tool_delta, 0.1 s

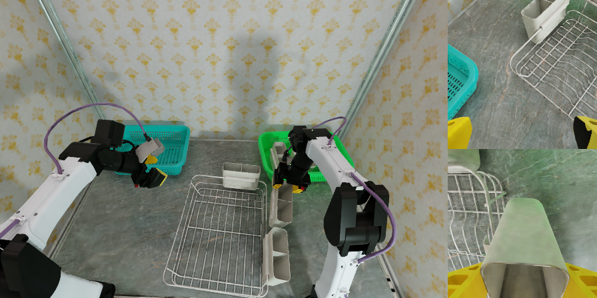R 213 661 450, -19 98 -1, 97 19 -15, 51. L -211 557 453, 59 71 40, 56 0 -83, 76. Camera 810, 0 72 70, 100 0 0

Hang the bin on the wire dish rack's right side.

R496484512499496497460 L500500500500500500501
